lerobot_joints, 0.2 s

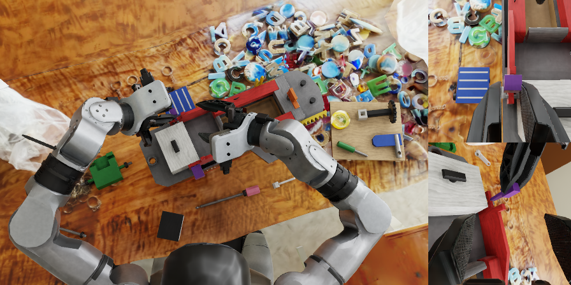R joints -80 -58 49 -10 35 13 40, 318 28 156, 29 86 -41, 72 9 69, 60. L joints -124 73 -98 7 -80 42 -48, 337 89 141, 31 -62 -72, -90 -43 -1, 13. Camera 117 -2 846, 23 1 -97, 4 -100 0
{"right_j1.pos": -80.1, "right_j2.pos": -58.5, "right_j3.pos": 48.8, "right_j4.pos": -9.8, "right_j5.pos": 35.1, "right_j6.pos": 12.7, "right_j7.pos": 39.9, "right_grip.pos": 72, "left_j1.pos": -123.9, "left_j2.pos": 73.3, "left_j3.pos": -97.8, "left_j4.pos": 7.1, "left_j5.pos": -80.4, "left_j6.pos": 42.0, "left_j7.pos": -47.7, "left_grip.pos": 16}

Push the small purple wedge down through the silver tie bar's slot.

{"right_j1.pos": -80.1, "right_j2.pos": -58.5, "right_j3.pos": 48.8, "right_j4.pos": -9.8, "right_j5.pos": 35.1, "right_j6.pos": 12.7, "right_j7.pos": 39.9, "right_grip.pos": 73, "left_j1.pos": -124.1, "left_j2.pos": 73.1, "left_j3.pos": -97.3, "left_j4.pos": 7.0, "left_j5.pos": -80.6, "left_j6.pos": 42.3, "left_j7.pos": -47.8, "left_grip.pos": 0}
